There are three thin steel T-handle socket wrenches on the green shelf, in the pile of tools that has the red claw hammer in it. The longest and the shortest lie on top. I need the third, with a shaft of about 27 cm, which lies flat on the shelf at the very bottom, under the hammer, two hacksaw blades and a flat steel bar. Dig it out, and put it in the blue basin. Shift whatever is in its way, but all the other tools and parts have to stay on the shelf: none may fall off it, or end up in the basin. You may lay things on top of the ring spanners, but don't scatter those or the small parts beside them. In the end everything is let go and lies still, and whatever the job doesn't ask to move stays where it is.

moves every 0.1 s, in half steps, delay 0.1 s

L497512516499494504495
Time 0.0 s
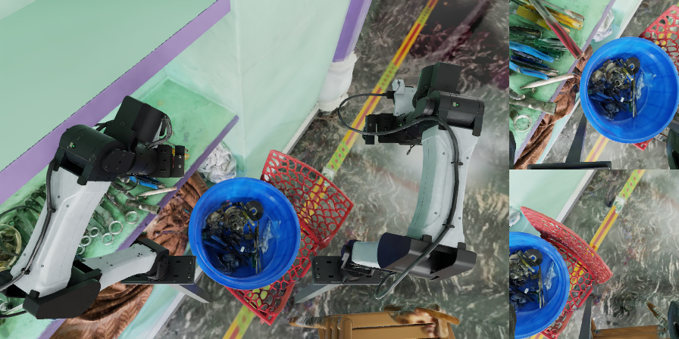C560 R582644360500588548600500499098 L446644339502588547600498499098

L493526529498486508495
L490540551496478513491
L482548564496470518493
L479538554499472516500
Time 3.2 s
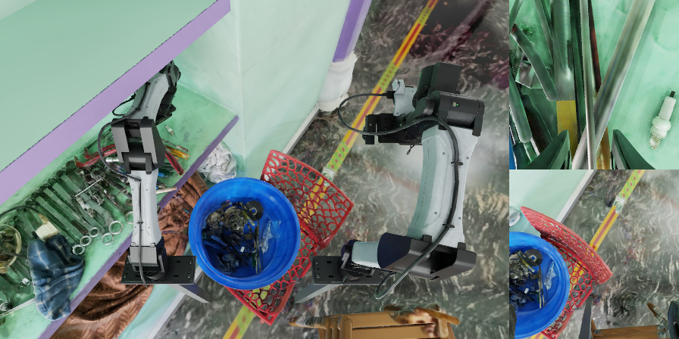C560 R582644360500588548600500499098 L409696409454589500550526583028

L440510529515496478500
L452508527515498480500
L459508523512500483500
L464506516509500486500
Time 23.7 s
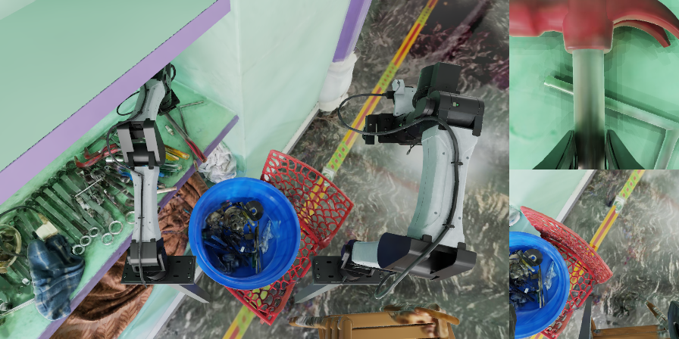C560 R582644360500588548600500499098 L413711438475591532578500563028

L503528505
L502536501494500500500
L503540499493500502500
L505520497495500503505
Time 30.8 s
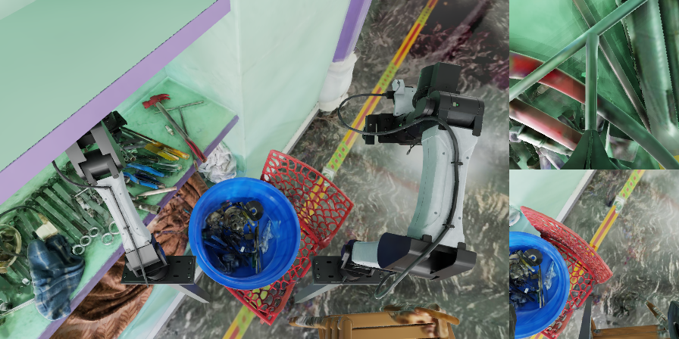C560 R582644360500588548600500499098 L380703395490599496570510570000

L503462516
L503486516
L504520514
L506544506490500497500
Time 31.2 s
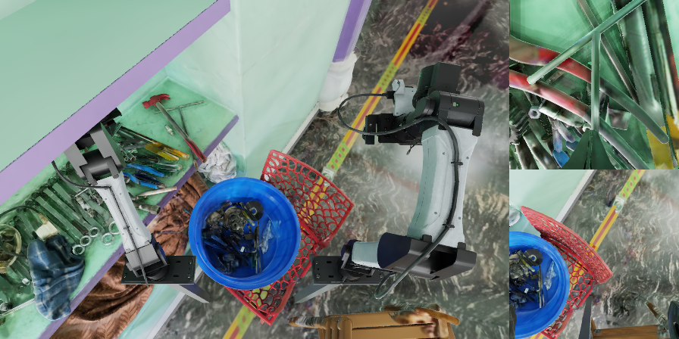C560 R582644360500588548600500499098 L380692395488599500570509571000

L507546504490500497500
L507544504490500497500
L507544504490500497500
L507544504490500497500
L507544504490500497500
L507544504490500497500
L505540504490500497500
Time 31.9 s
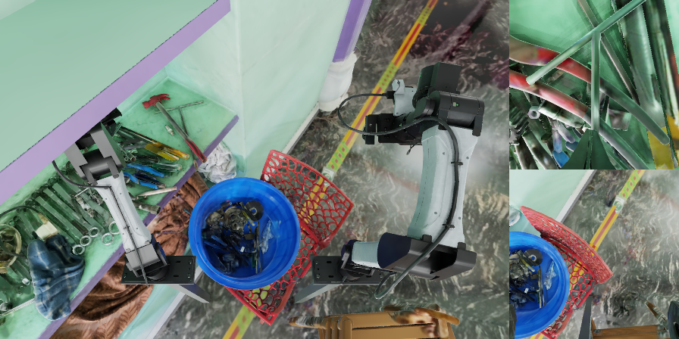C560 R582644360500588548600500499098 L380693395489599498570509571000

L503526503
L501508504
L501496504
L501496504
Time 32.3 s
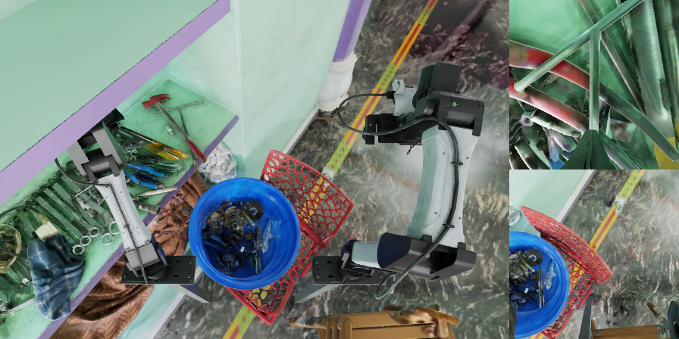C560 R582644360500588548600500499098 L380698395490599495570510570000

hold
hold
hold
hold
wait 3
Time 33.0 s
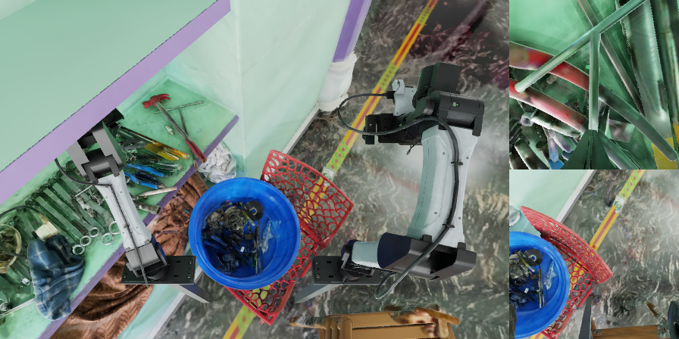C560 R582644360500588548600500499098 L380697396490599495570510571000

hold
hold
hold
hold
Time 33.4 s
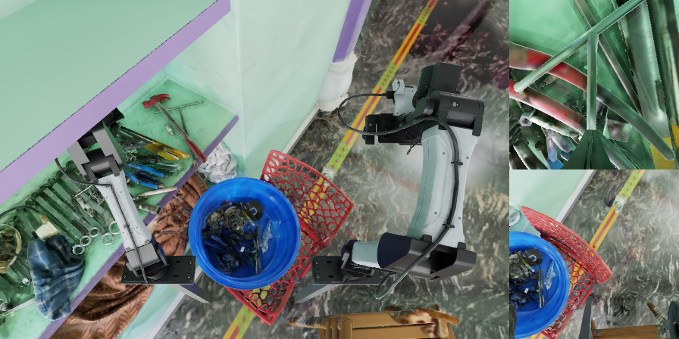C560 R582644360500588548600500499098 L380697396490599496570510571000

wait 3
L498502506502508501514
L494504511504518499509
L490508518506532500508
L486512523509544499500
L487518521507552498505
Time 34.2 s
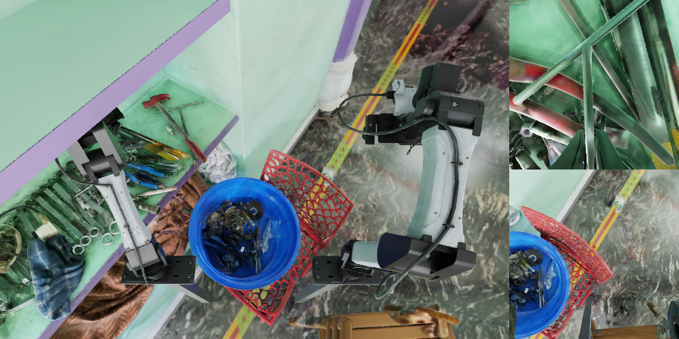C560 R582644360500588548600500499098 L379697399488599500575509565010

L491522516506556495500
L493522515506558495506
L491520514506558494505
L486516512508558494506
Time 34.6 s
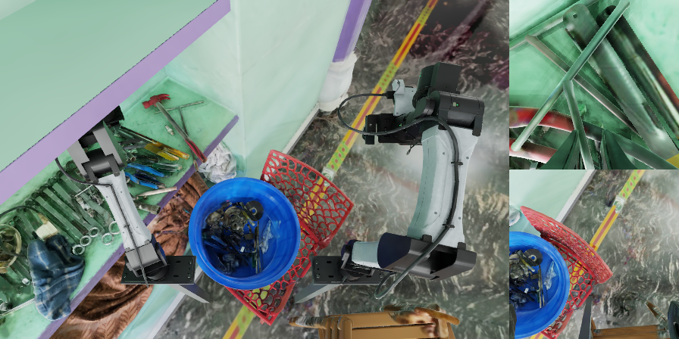C560 R582644360500588548600500499098 L377700404487599508589508544017

L481516513510556495500
L480522510510556495506
L480522510512556495500
L481522509516556497500
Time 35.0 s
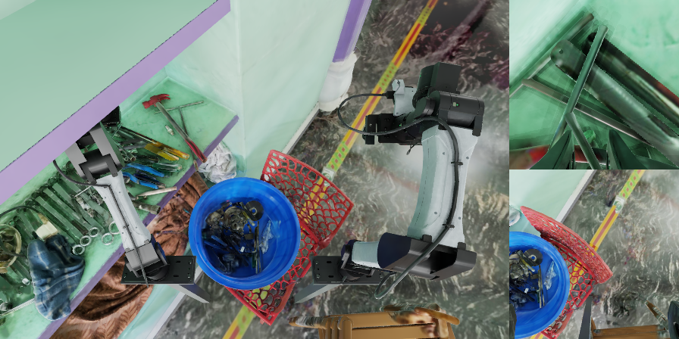C560 R582644360500588548600500499098 L375701408489598517598507520024

L479522506516556495500
L483514501516552495500
L471508499520544496500
L465522491516528497500
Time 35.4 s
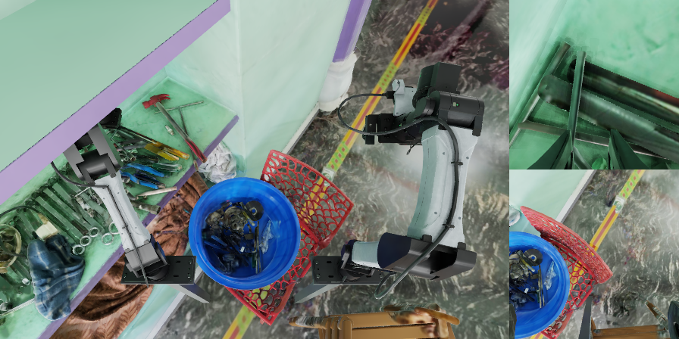C560 R582644360500588548600500499098 L375704413495596527599507493025

L462536480508514494500
L460544468502502492500
L458548466500496492500
L458546466500494492500
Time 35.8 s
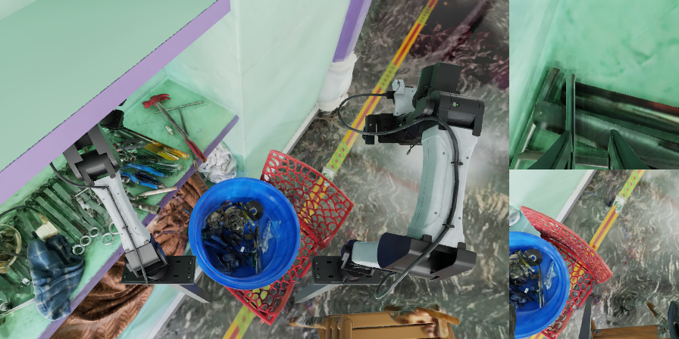C560 R582644360500588548600500499098 L376707415498595532598508482025

L500500500500500500500
L500500500500500500500
L493494502
L488494505
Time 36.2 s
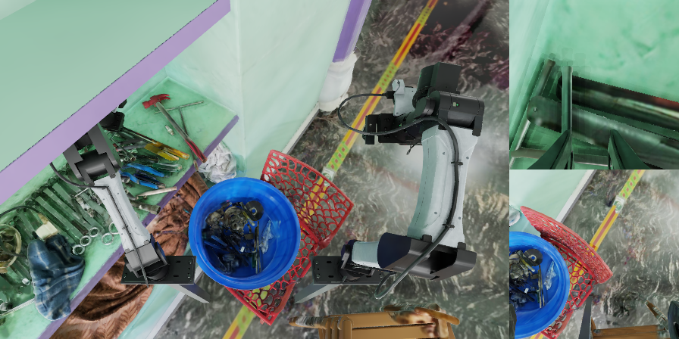C560 R582644360500588548600500499098 L376708414497595530598509482025

L492496506
L492496506
L486496504501498503500
L480496502500498506500
L474496502498498508500
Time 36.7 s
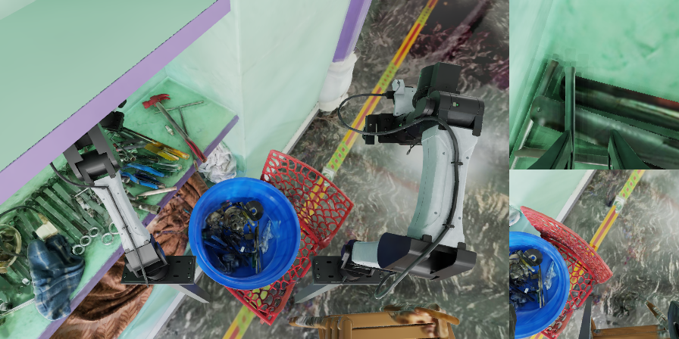C560 R582644360500588548600500499098 L375708414496595530598509482025

L472496502497496510500
L474498504498498508500
L500500500500500500500
L500500500500500500500
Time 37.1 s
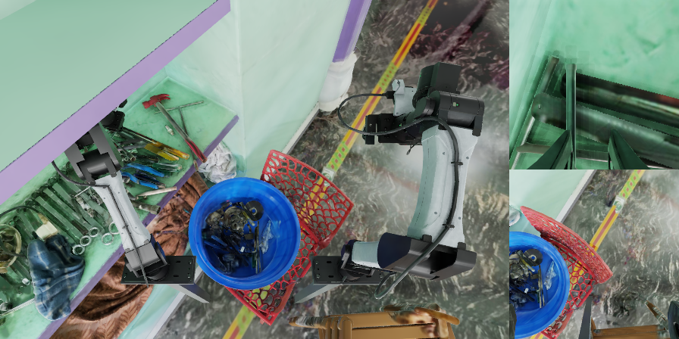C560 R582644360500588548600500499098 L375708414494596527598511482025

L511502499
L505502497
L500502494498496508500
L495502490492496518500
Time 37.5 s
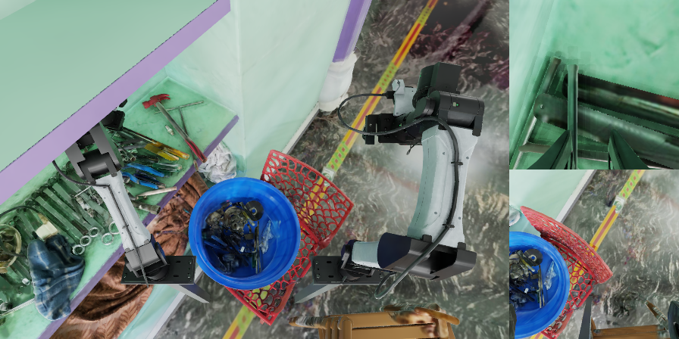C560 R582644360500588548600500499098 L375708414493596527598512483025

L492502487491496522500
L485498487493494523500
L480496485493494523500
L480492485494494519500
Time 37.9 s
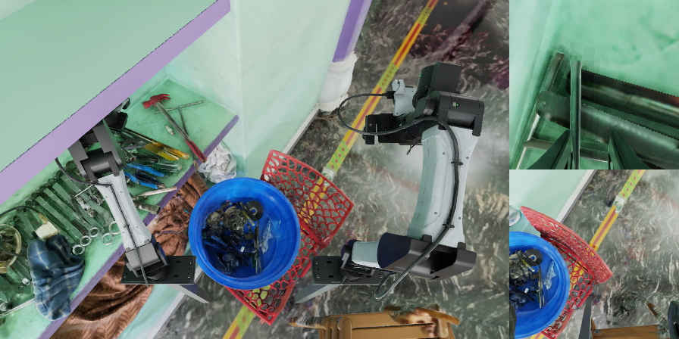C560 R582644360500588548600500499098 L374710413483596522596521483025

L484492484495494517500
L488496486496496518500
L488500484496496518500
L491498482496498511494
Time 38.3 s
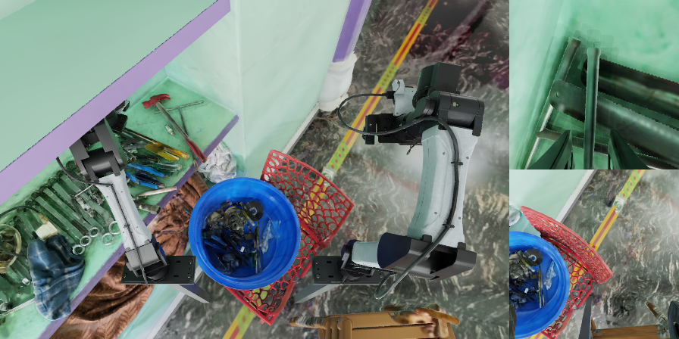C560 R582644360500588548600500499098 L371711412473595517594530484025

L492492485500498506494
L493492487
L495490488
L497494489
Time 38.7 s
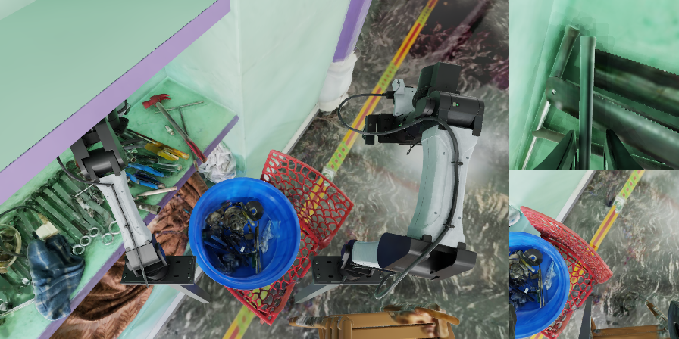C560 R582644360500588548600500499098 L370713411470594516593533484020

L495500488
L495506488
L500500500
L500500500
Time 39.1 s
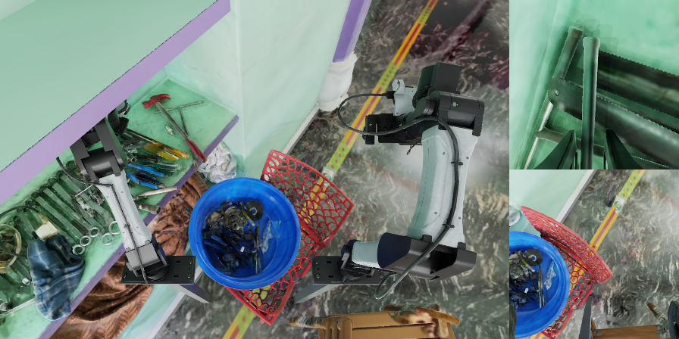C560 R582644360500588548600500499098 L370713411469593517593534485020

hold
hold
L498502499500500500480
L498500499502500501480
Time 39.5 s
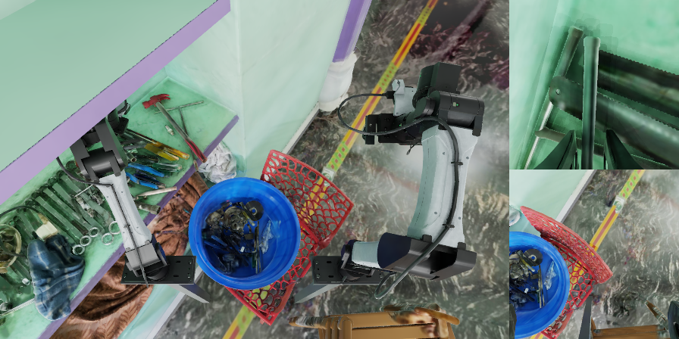C560 R582644360500588548600500499098 L370713411468593516593534485014

L500502500503500499492
L504504499501500496493
L504504499501500496493
L504504499
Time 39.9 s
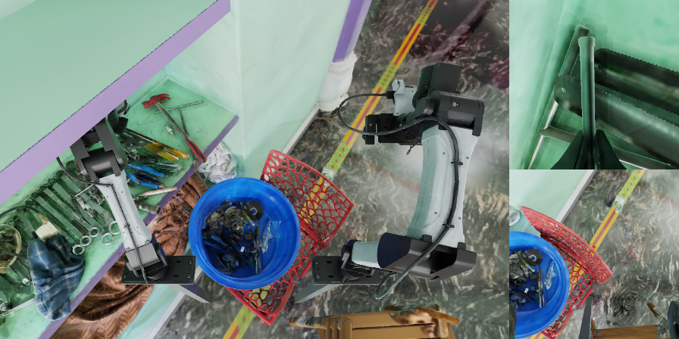C560 R582644360500588548600500499098 L369713411467593516592535485008

L504502499
L504502499
L504502499
L504502499
L504504499
L504502499
L503502499
hold
L503502499
L503502499
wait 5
L503502499
L504502499
L504502499
L503502499
hold
L504502499
L504502499
L504502499
hold
L504482499
L505462497
L510438501
L513412511
L523412539512502508493
L539428556517506512493
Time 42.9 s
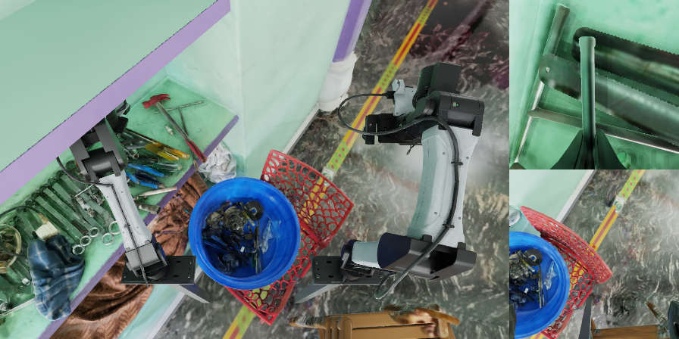C560 R582644360500588548600500499098 L372709408472595512594530484008

L562450557515508513493
L568458557513508512493
L562456557515508513493
L558456556517506514493
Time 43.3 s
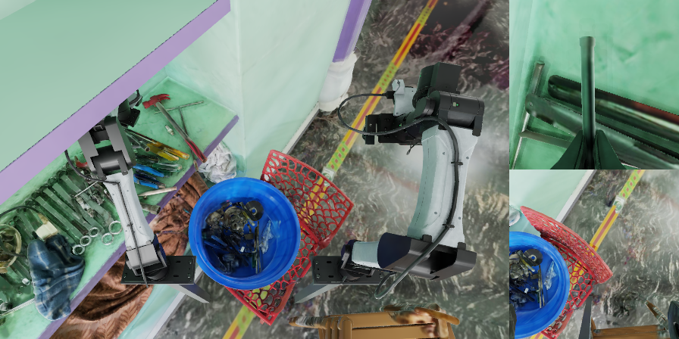C560 R582644360500588548600500499098 L384706416473595518593531480008

L554458555518506516493
L553458552516506516493
L558460550516506516493
L560460550518506516493
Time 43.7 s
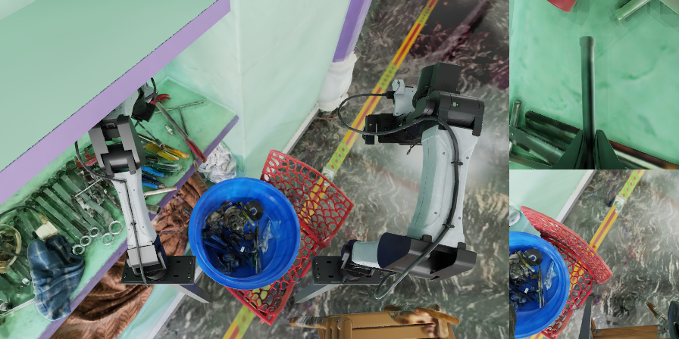C560 R582644360500588548600500499098 L397705423473593525592533477008

L556462549520504517493
L559466546520504517493
L561472540518504516493
L559478533516504516493
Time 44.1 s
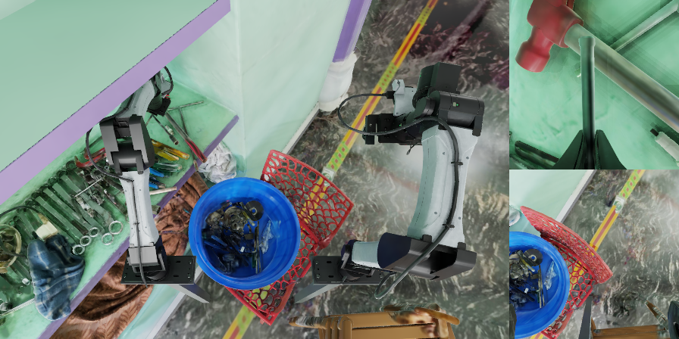C560 R582644360500588548600500499098 L409703431472589535589538476008

L561480532516504516493
L561480532518504516493
L559478531518504516493
L562484528516504516493
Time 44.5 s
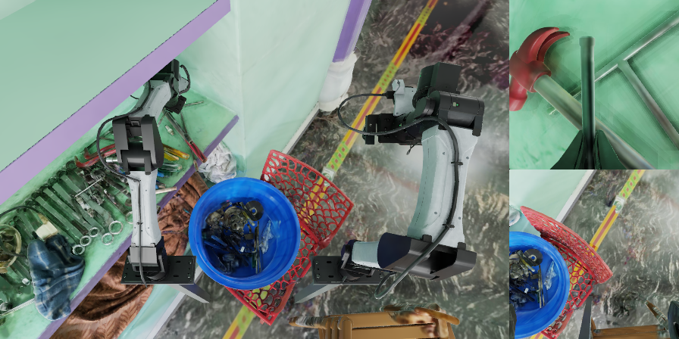C560 R582644360500588548600500499098 L422703436472585544587542474008

L563484532518504516493
L559490531518504516493
L552502527517504514493
L547512523515502513493
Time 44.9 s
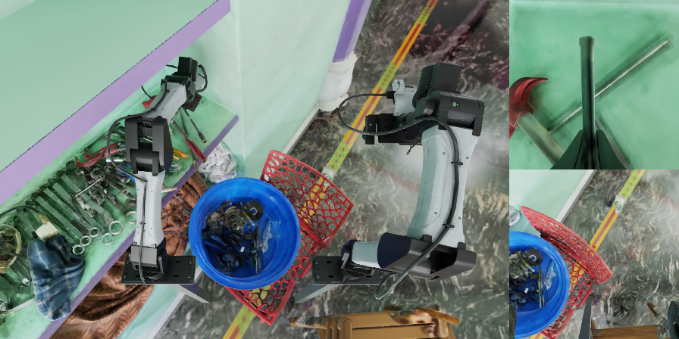C560 R582644360500588548600500499098 L435701442473579555585547474008

L523528514510498514493
L503542505505496512493
L487546500500494513493
L483542501500494513493
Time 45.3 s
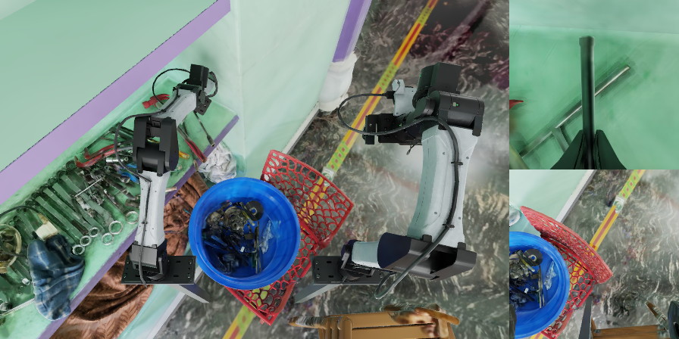C560 R582644360500588548600500499098 L442707444474576559583548474008

L484530503503494511493
L484518503503494511493
L487518500501494509519
L490518499500496508519
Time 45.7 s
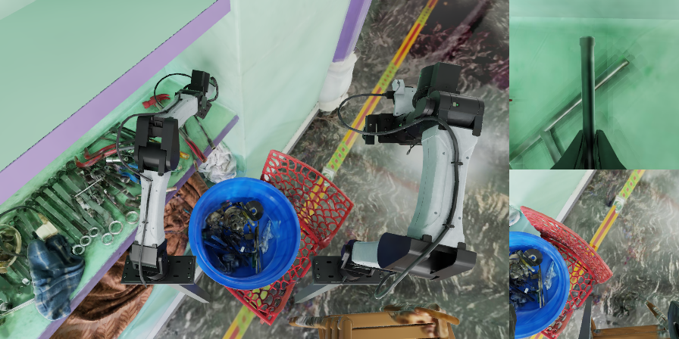C560 R582644360500588548600500499098 L441711444472575560583551476010

L490516499498496508514
L491510501498496506500
L491508501500496506500
L491506501500498506500
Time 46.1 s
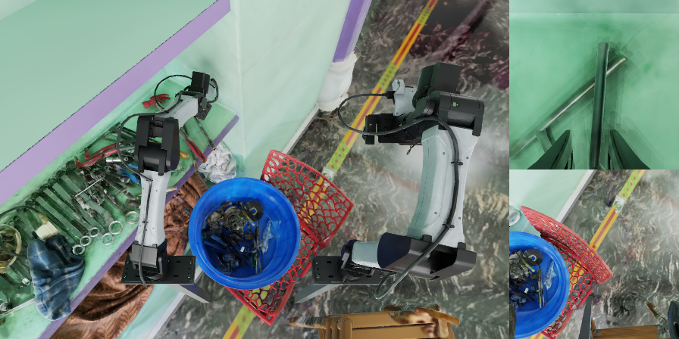C560 R582644360500588548600500499098 L441712444472575560583551476025

L495490494500498508500
L500472487500498508500
L496446478500498506505
L496418472502498507505
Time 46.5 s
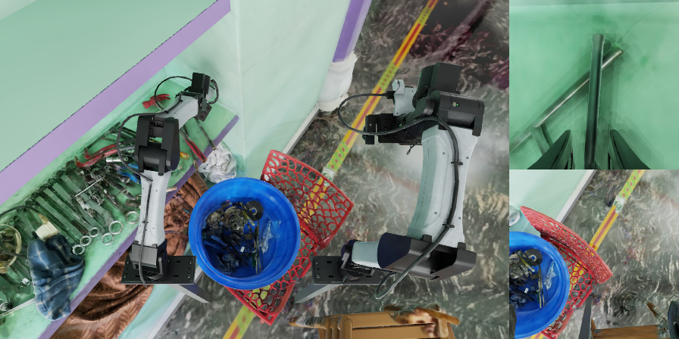C560 R582644360500588548600500499098 L441714442471576558583550474026

L480406477508486502500
L465410485511476499500
L443424486512462495500
L427434485510452495500
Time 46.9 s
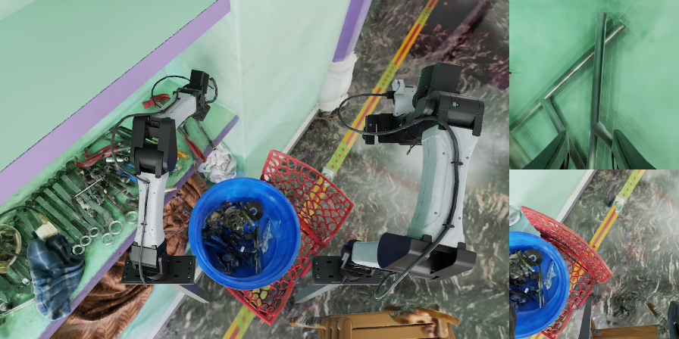C560 R582644360500588548600500499098 L440709437471580553585547476029

L411426489514444494500
L400414498521440494500
L398418497521438494500
L403420495520440496500
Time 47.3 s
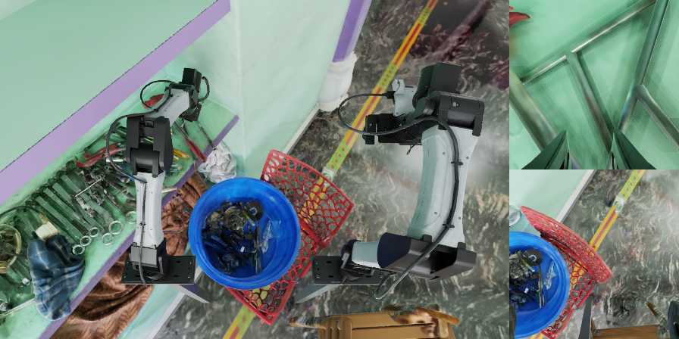C560 R582644360500588548600500499098 L430708431464584541591542495029

L406428493520440496505
L405440489518440495505
L402450486516440497500
L400460483514442496500
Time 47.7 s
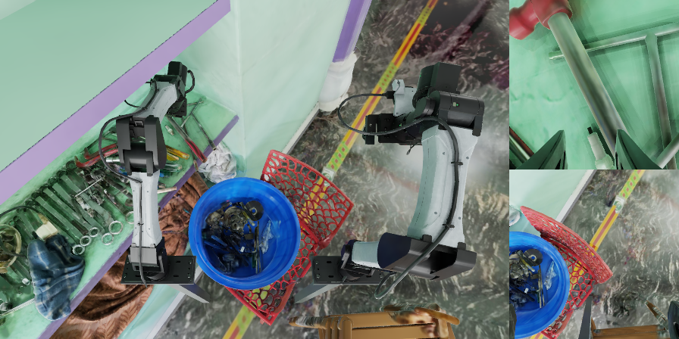C560 R582644360500588548600500499098 L418703427459586532591535521034

L399476481514442496500
L401492475509442497500
L404502472508444494500
L406504472508444494500
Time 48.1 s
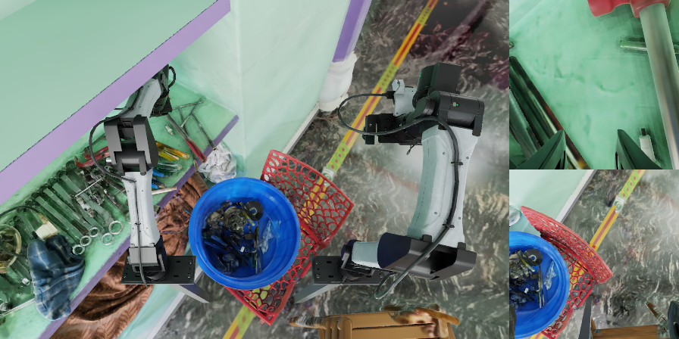C560 R582644360500588548600500499098 L405701422457587522583529547034

L407504471511446493500
L412502474510448495500
L433500481507462498500
L442500486506468500500
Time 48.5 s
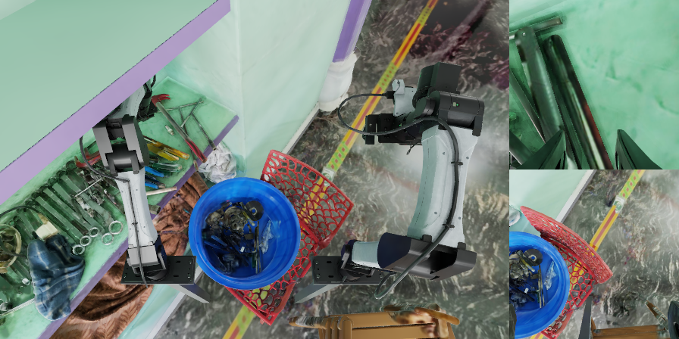C560 R582644360500588548600500499098 L392703417458590512569523569034

L449498488504472499500
L447496488504474499500
L447496489506476502500
L454494492503480503500
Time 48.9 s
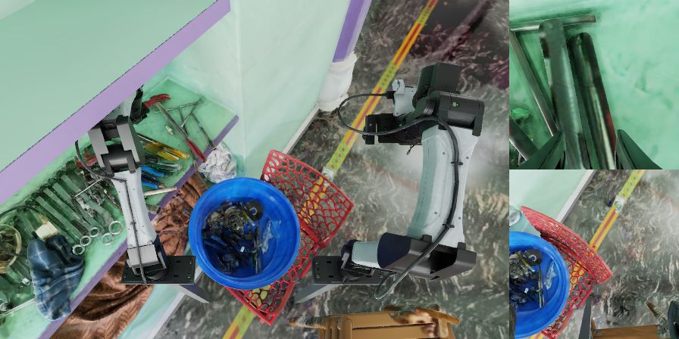C560 R582644360500588548600500499098 L387704414461592508560519578034

L461494492501484504500
L464494495501486504500
L464496495503486505500
L462496494503486505500
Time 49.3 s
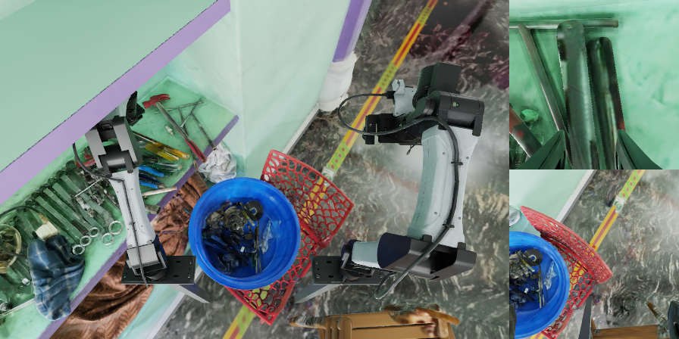C560 R582644360500588548600500499098 L384705412462592506554517582034

L461496492500486506500
L464494495500490506500
L470494497500492508500
L473492500500496508500
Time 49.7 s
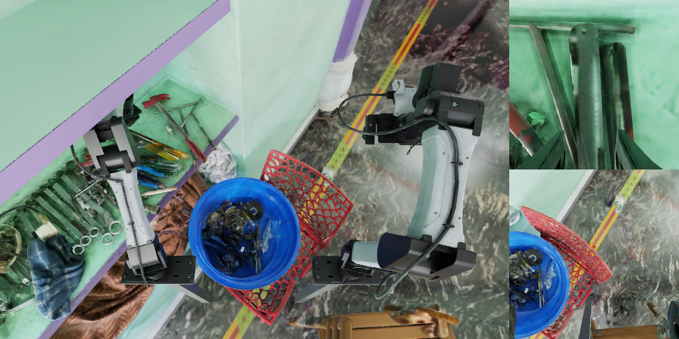C560 R582644360500588548600500499098 L381705411463593505550516585034

L477490501500496508500
L477490501500498508500
L477490501500498508500
L477492501500498508500
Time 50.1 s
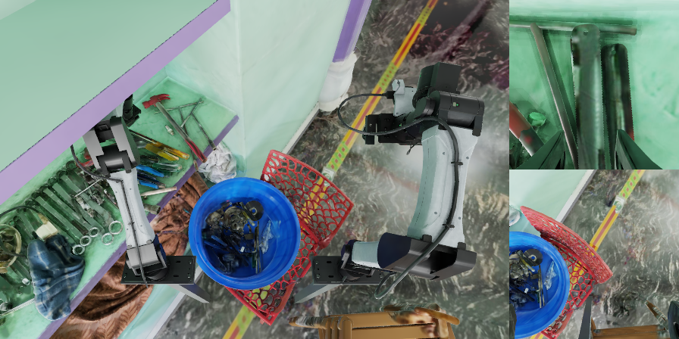C560 R582644360500588548600500499098 L381705411463593505549515586034

L475492500500498508500
L475492500500498508500
L475492500500498508500
L475492499499498510500
L475492500499498510500
L477490499499498510500
L477492499499498510500
L479492500499498510500
L479490500499498510500
L479492500499498510500
L479492502499498510500
L479492500499498510500
L479492500499498510500
L479492500499498510500
L479492500499498510500
L479492500499498510500
L479492500499498510500
L479492500499498510500
L481492500500498508500
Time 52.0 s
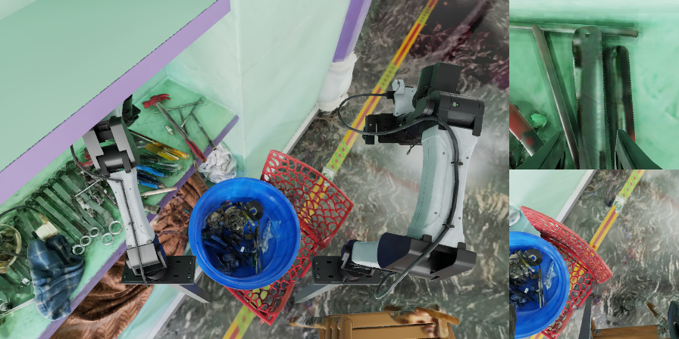C560 R582644360500588548600500499098 L381705411463593504549516586034

L485494500
L492496500
L496498499
hold
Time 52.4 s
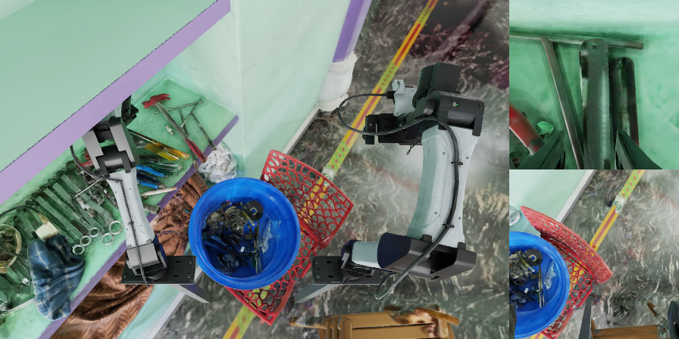C560 R582644360500588548600500499098 L379704411460592504547517586034

hold
L488514498500498500500
L479530500502496501500
L480544496
L491558482
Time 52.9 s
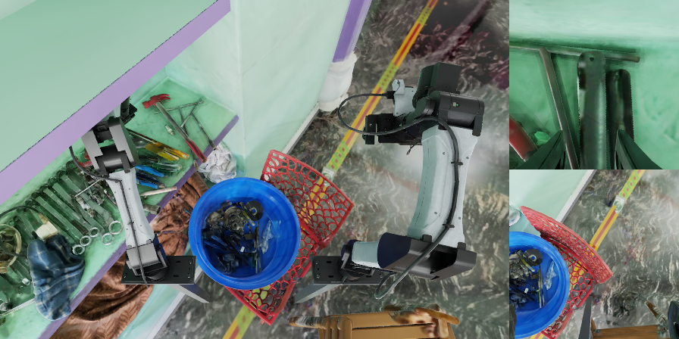C560 R582644360500588548600500499098 L376705413459591507546514588034

L502554482492500498500
L507542485494500498500
L506526489
L506520489
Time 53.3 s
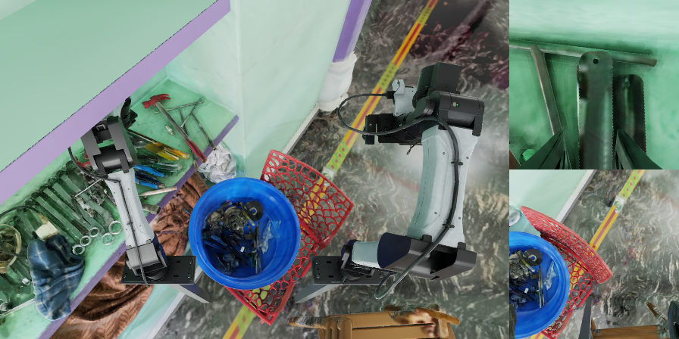C560 R582644360500588548600500499098 L375711412459591506545514588034

L505512491496500499495
L505510491496500499495
L505510491496500499490
L505510491496500499490
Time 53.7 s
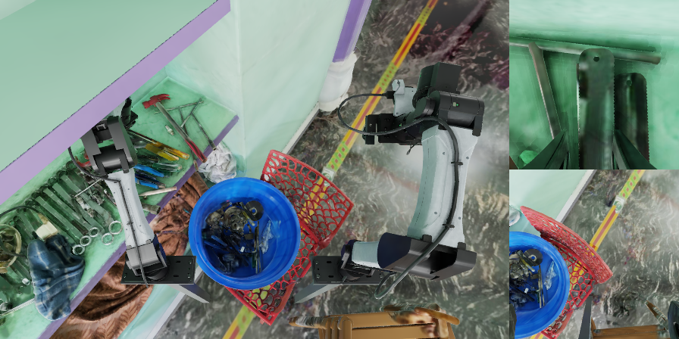C560 R582644360500588548600500499098 L375712412459591506545515588028

L505510491496500499490
L505510491496500499490
L504508493496500499491
L504504495498500499493
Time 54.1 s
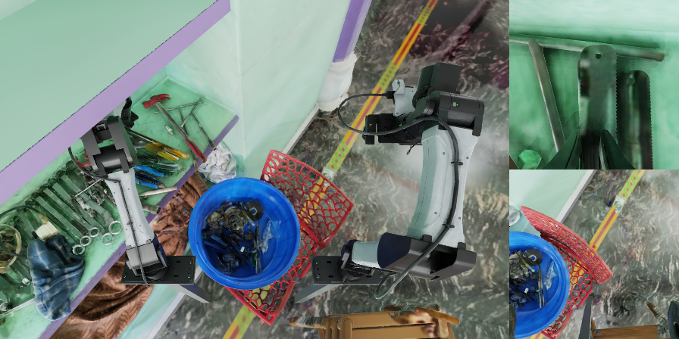C560 R582644360500588548600500499098 L375713411459591505545515588013

L503504497498500499495
L503504497498500499495
L503504497
L503504497
